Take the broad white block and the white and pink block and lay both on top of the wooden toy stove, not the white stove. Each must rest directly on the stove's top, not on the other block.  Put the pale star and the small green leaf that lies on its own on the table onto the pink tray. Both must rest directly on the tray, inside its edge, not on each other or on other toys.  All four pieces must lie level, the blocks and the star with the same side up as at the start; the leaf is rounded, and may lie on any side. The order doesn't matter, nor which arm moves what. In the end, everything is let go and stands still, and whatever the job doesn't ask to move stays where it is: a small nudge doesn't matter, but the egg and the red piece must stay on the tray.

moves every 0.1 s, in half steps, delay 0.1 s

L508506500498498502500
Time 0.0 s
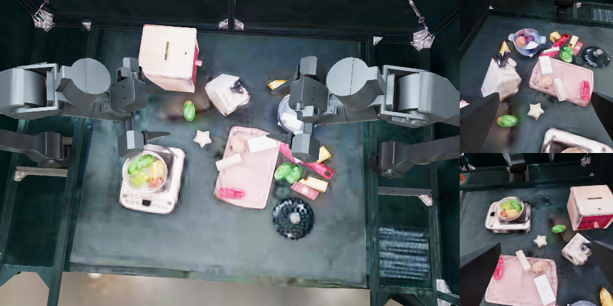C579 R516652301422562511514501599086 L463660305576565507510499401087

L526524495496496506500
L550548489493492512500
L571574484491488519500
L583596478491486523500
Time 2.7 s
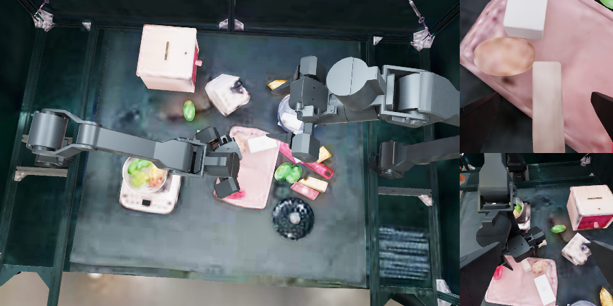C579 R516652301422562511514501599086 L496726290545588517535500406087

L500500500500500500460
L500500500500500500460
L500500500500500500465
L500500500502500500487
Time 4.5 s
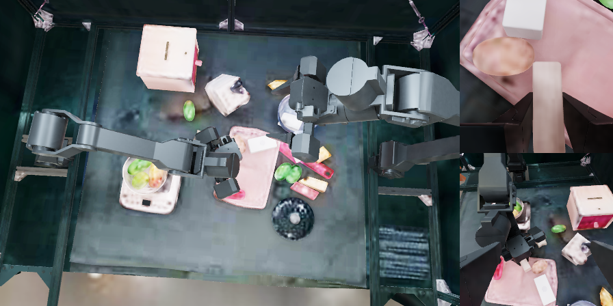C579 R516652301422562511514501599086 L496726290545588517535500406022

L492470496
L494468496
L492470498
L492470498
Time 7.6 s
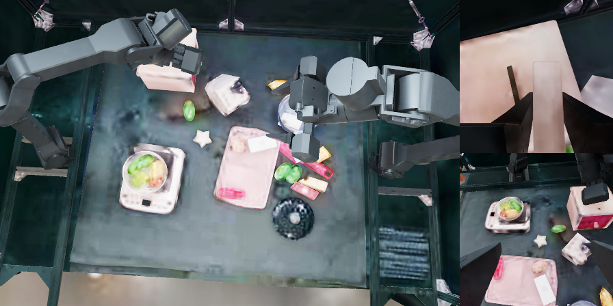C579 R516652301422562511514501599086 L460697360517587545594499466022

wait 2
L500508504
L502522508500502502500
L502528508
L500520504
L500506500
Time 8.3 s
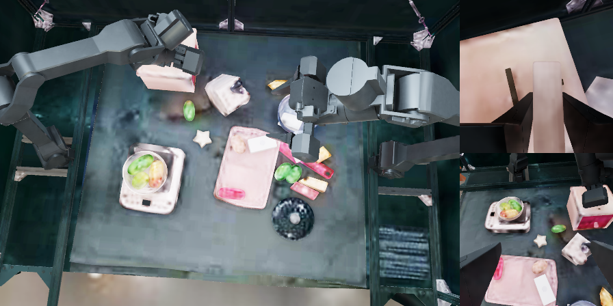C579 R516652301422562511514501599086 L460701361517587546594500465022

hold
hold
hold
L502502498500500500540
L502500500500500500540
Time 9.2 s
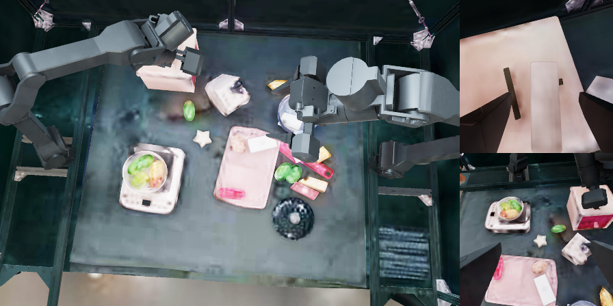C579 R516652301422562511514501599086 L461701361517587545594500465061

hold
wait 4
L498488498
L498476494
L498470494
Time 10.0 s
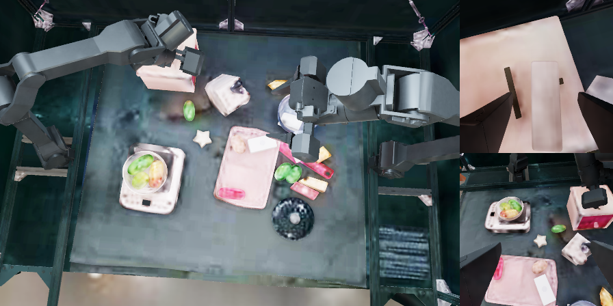C579 R516652301422562511514501599086 L460699360516588545594501465061

L498470494
L498470494
L498470494
L498472494
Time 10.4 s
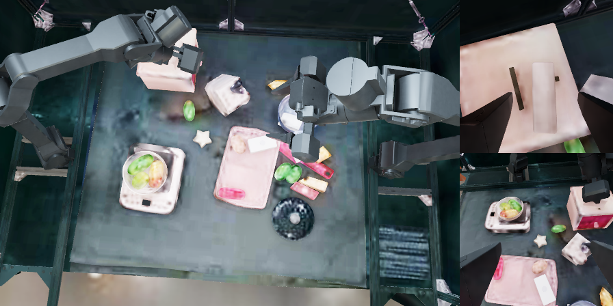C579 R516652301422562511514501599086 L460694359517588545593501464061

L496470494
L496470494
L498468492500500498500
L498470492
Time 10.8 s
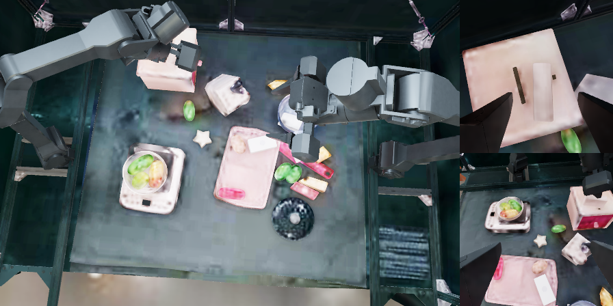C579 R516652301422562511514501599086 L460688358517588545593500464061

L498472494
L498484498
L498494500
L500498500
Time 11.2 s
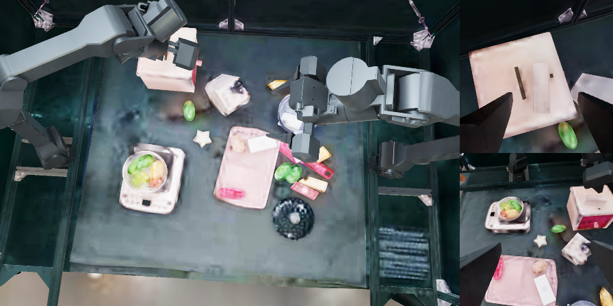C579 R516652301422562511514501599086 L459684357517588545593500464061

hold
hold
hold
hold
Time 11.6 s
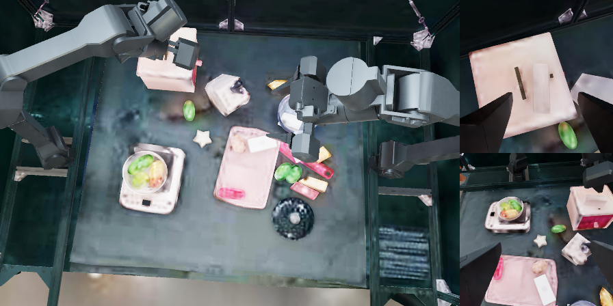C579 R516652301422562511514501599086 L459684357517588545593500464061

R526488495
R573466488500500504500
R587460485500500508500
R552478491
R512496499
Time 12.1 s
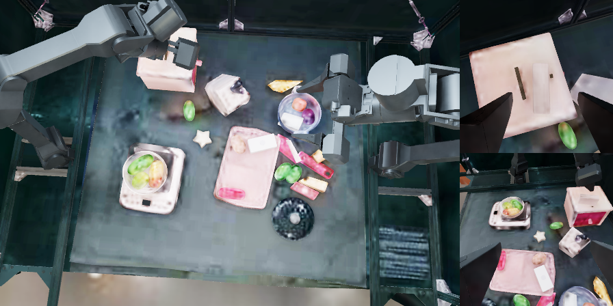C579 R528646300420559512515501599086 L459684357517587545593500464061

hold
hold
hold
L505512486498500500500
L519538451492496500500
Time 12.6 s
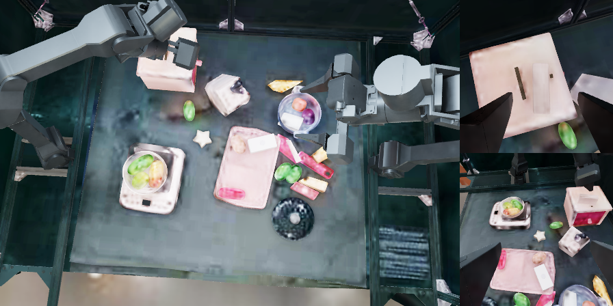C579 R528646300420559511515501599086 L459685356517588545594500465061

L531568408488494501500
L532586380488490503500
L521588375490488505500
L508576391492490504500
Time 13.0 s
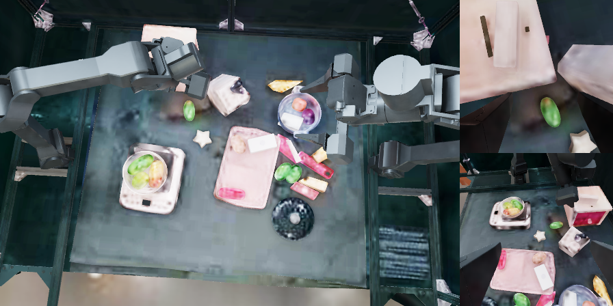C579 R528646300420559511515501599086 L465700334513591539596499470061

L498548430496492504500
L499520472
L500504494
hold
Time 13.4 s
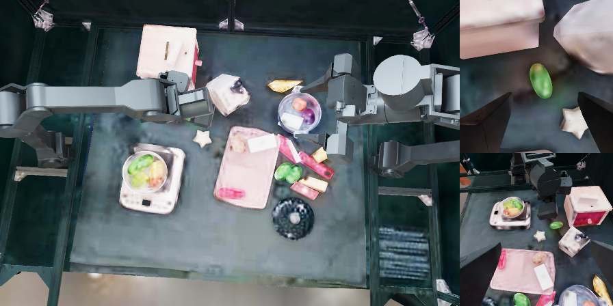C579 R528646300420559511515501599086 L465706326510592538597500474061

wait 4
L504512504
L509548512
L511590517
L507612522500502500500
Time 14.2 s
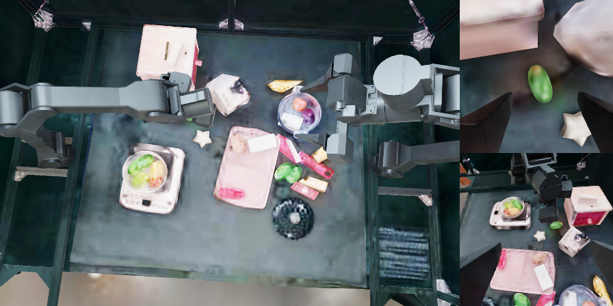C579 R528646300420559511515501599086 L466715328510592538597500474061

L501604520
L497570512
L496532504
L500508498
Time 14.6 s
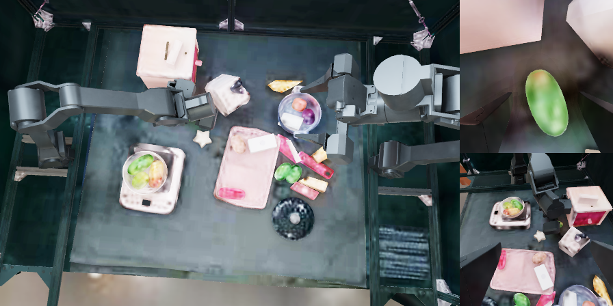C579 R528646300420559511515501599086 L466730331511592538596500473061

hold
hold
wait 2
L500500500500500500463
L500500500500502500463
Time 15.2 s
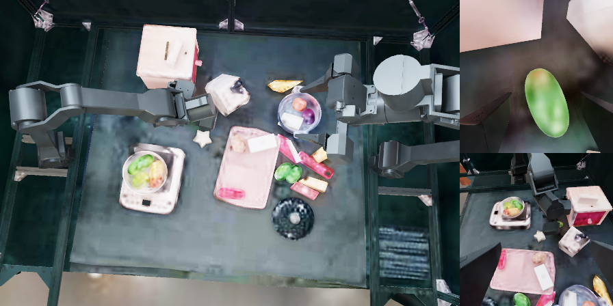C579 R528646300420559511515501599086 L466730330511592538596500473048

L500500500500502500477
L500500500500500500494
L498500500500500502494
L500500500500500500494
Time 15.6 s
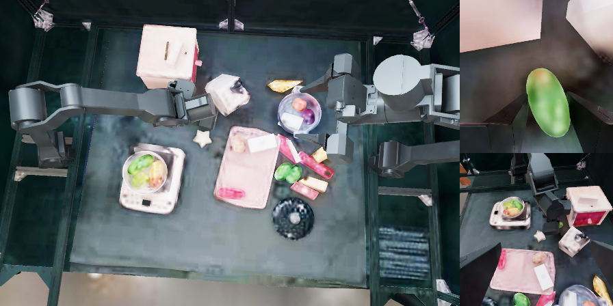C579 R528646300420559511515501599086 L466730330511592538596500473031

L500500500500500500504
hold
hold
hold
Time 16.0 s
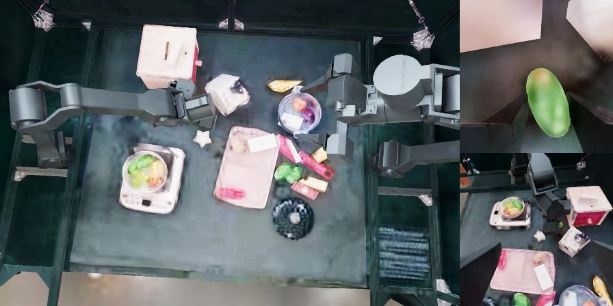C579 R528646300420559511515501599086 L466730330511592538596500473031

L500488498
L498476494
L498470494
L498470494
L500476496
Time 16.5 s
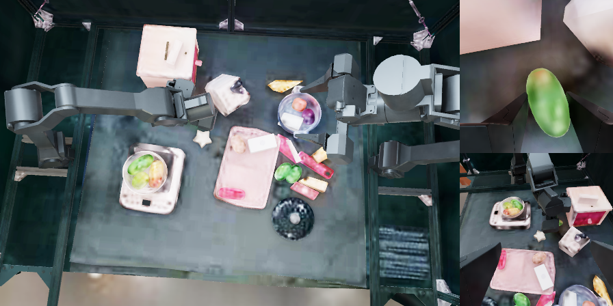C579 R528646300420559511515501599086 L466725329510592538596501472031

L500476496
L500474494
L498468494
L498468494
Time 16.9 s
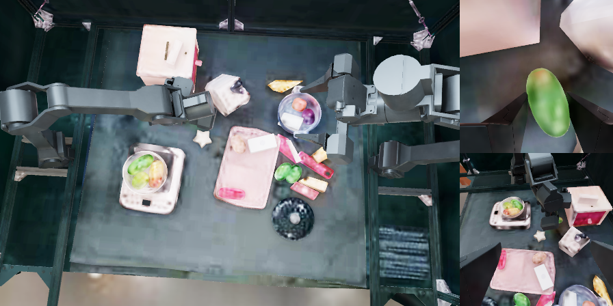C579 R528646300420559511515501599086 L466720328510592538596500472031

L498478496
L500488498
hold
hold
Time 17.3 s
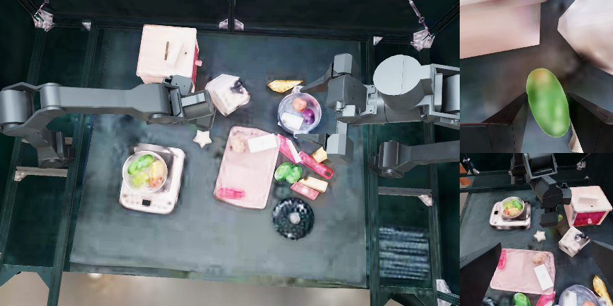C579 R528646300420559511515501599086 L465717328510592538596500472031

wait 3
L508500496498502500500
L525494485498508500500
L550488467500516500500
L571484448500522500500
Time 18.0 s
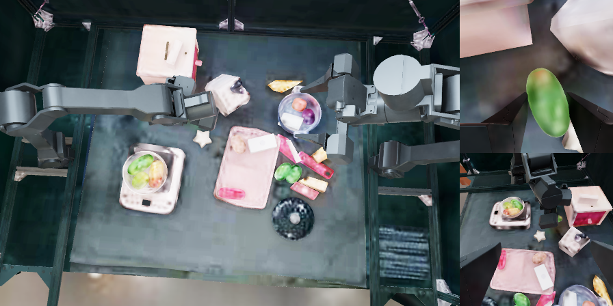C579 R528646300420559511515501599086 L470716325513592537595500468031

L584484429500528500500
L592484413500530500500
L591486401500532500500
L582488393500534500500
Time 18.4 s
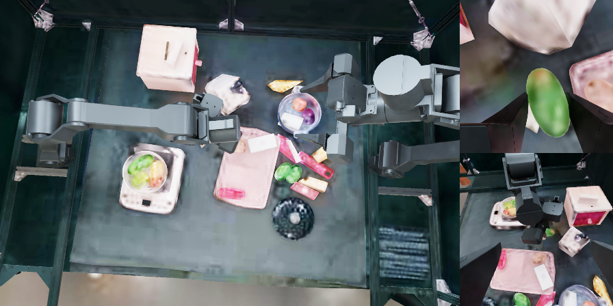C579 R528646300420559511515501599086 L488713309520592534587500450031

L570492392500532500500
L559496397500530500500
L545498407500526500500
L530502428500520500500
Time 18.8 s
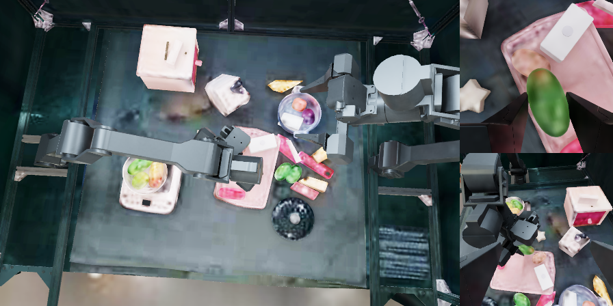C579 R528646300420559511515501599086 L501712288527592529574500433031

L516500457500512500500
L505502484
hold
hold
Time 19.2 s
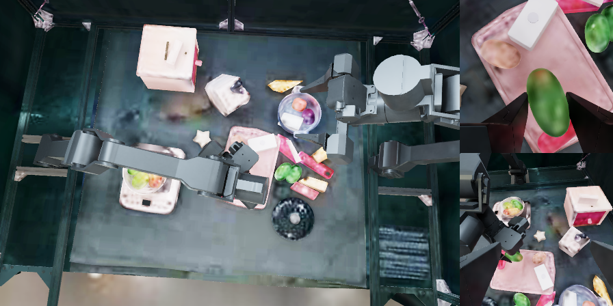C579 R528646300420559511515501599086 L503712282528592528570500429031

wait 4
L504518502
L512560507
L515594513
L511584513
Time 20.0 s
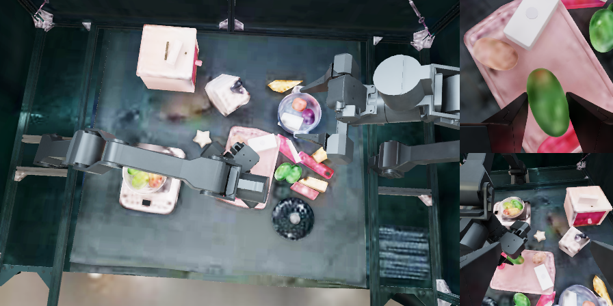C579 R528646300420559511515501599086 L504722284528592528570500429031

L504542508
L502506502
hold
hold
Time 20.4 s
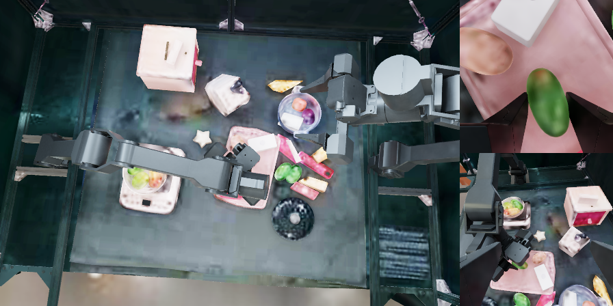C579 R528646300420559511515501599086 L505727285528592528570500429031

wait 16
L500500498500500500537
L500502500500498500537
L500500500500500500526
L500500500500500500505
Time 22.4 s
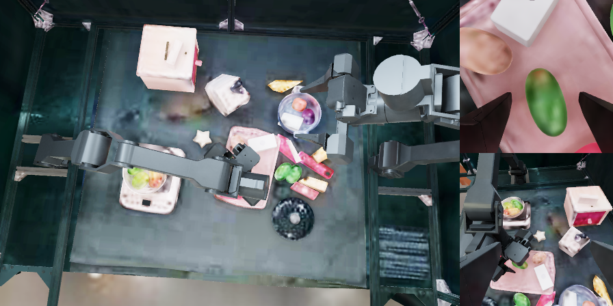C579 R528646300420559511515501599086 L505727285528592528570500429067

hold
hold
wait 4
L498488498
L496476496
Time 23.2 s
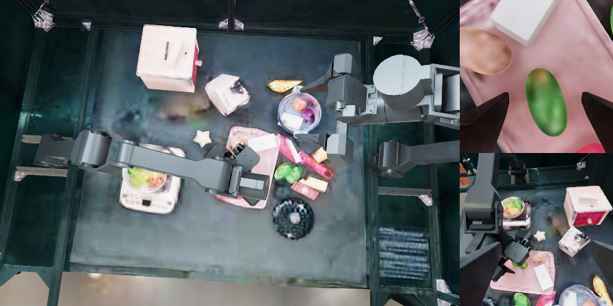C579 R528646300420559511515501599086 L505727285528592528570500429069

L496468496
L496468494
L496468496
L496474494
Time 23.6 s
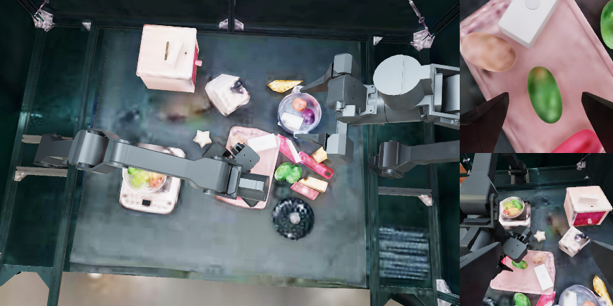C579 R528646300420559511515501599086 L504721284527592528570500429069

L498484498
L500494500
hold
hold
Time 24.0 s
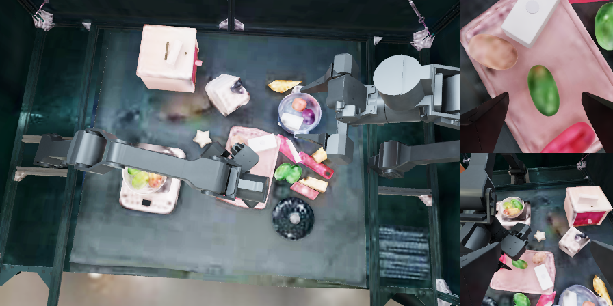C579 R528646300420559511515501599086 L503719283528592528570500429069

hold
R524492465500488500500
R571478406500466504500
R587474397500460508500
R553486445500476506500
R513500489
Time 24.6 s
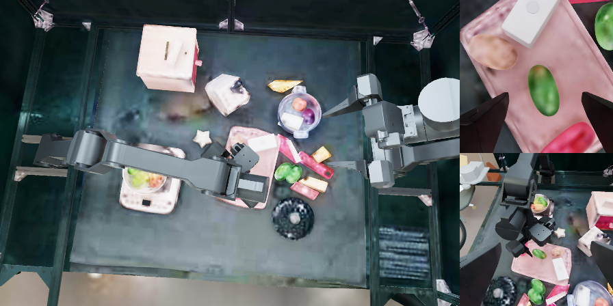C579 R541642285417556495495501600086 L503719283528592528570500429069

hold
hold
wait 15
L504498504500502500500
L515492515500510498500
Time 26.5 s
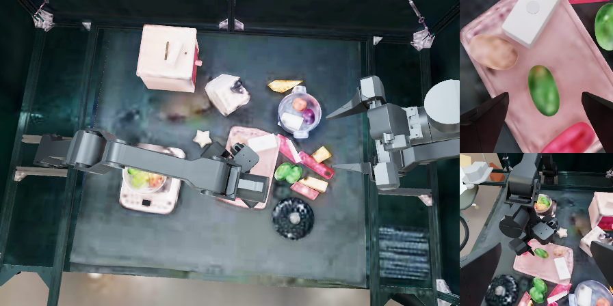C579 R541642285418556495495501600086 L504719283528592528570500429069

L526486529500518498500
L534480540502526496500
L541472548502532494500
L541470554504534494500
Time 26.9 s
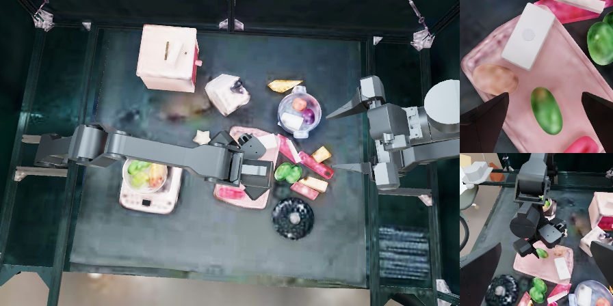C579 R541642285418556495495501600086 L510715291534591523558499418069

L539466556506534492500
L535468550508530492500
L526476541508524492500
L515482523504516494500
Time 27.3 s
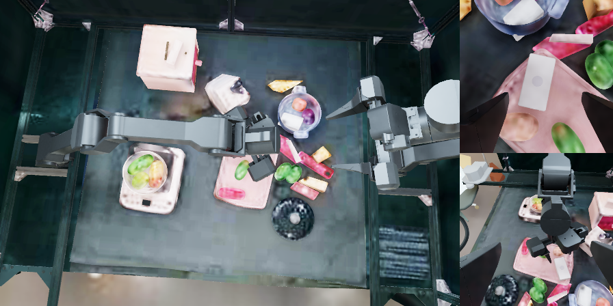C579 R541642285418556495495501600086 L517709301543588519540500408069

L505496510502506498500
hold
hold
hold
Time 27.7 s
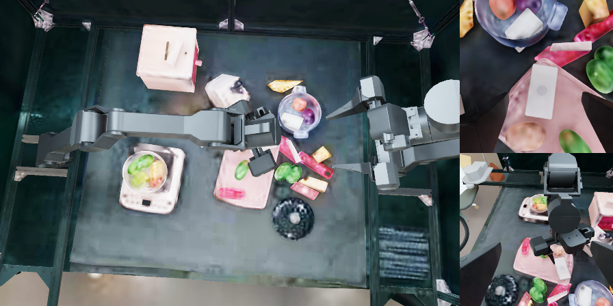C579 R541642285418556495495501600086 L517709302545587518537500407069

hold
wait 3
L508524502
L524576507
L531616510
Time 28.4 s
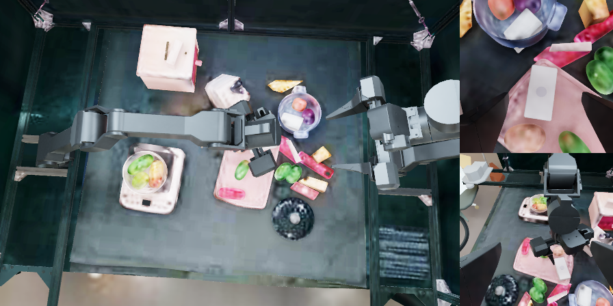C579 R541642285418556495495501600086 L519713303546587518537500407069

L523606509
L510552503
L504508502
L502496500
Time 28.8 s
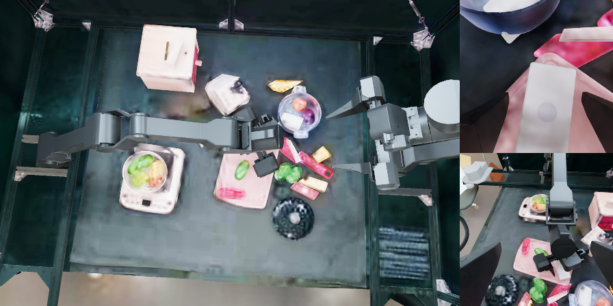C579 R541642285418556495495501600086 L522728304545588518538500407069

hold
hold
hold
L500500500500500500464
L500500500500500500464
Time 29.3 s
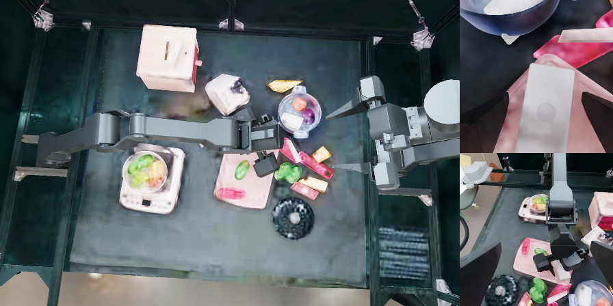C579 R541642285418556495495501600086 L522728304545588518538500407054

L500500500498500500478
L500500500500500500494
L500500500500500500494
L500500500500500500494
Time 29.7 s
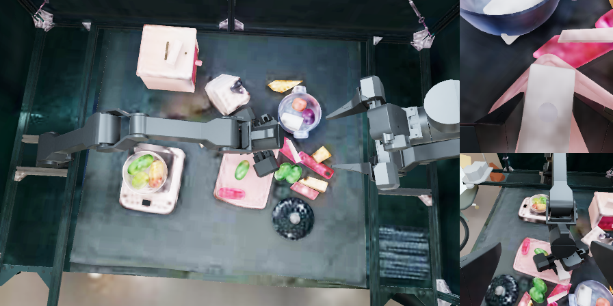C579 R541642285418556495495501600086 L522728304545588518537500407039

L500498500500500500504
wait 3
L498488498
L496478498
L494470496
L492470496
L492468496
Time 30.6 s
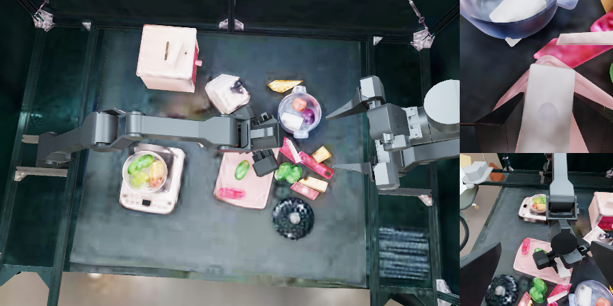C579 R541642285418557495495501600086 L521723304545588518537500407039

L492470498
L494470496
L496478498
L498488500
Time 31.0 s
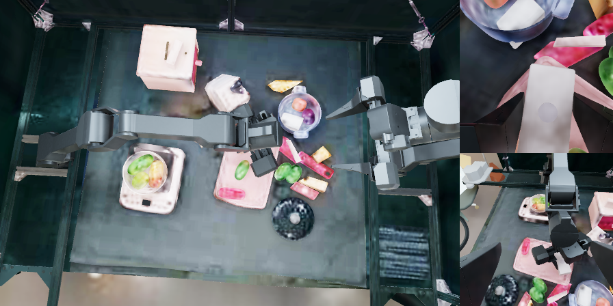C579 R541642285418557495495501600086 L519717303545588518537500407039

L500496500
hold
hold
L506452500500502492500
L510348499501500472500
